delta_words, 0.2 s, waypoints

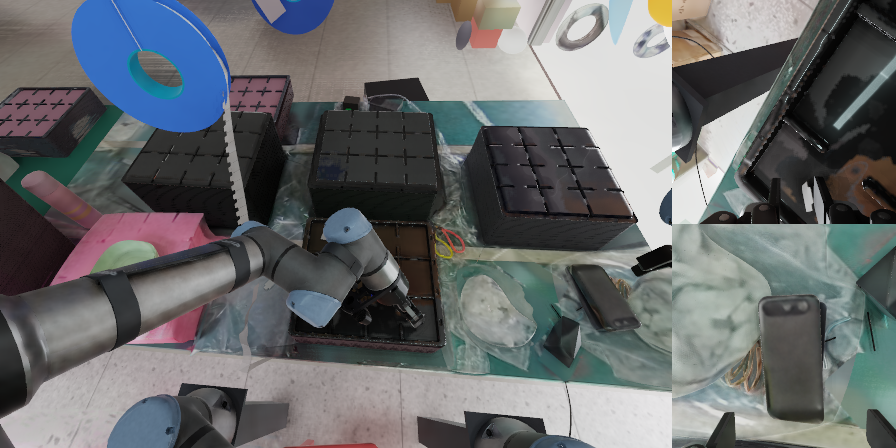R 645 582 234, 0 100 0, -100 0 -7, 87. L 142 656 159, 48 82 -30, -38 50 78, 26. Camera 764, -4 84 54, 100 5 0

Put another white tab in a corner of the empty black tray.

R left 1 tipaway 0 open 1 L left 40 up 40 tipaway 4 cw 6 tipright 1 open 5
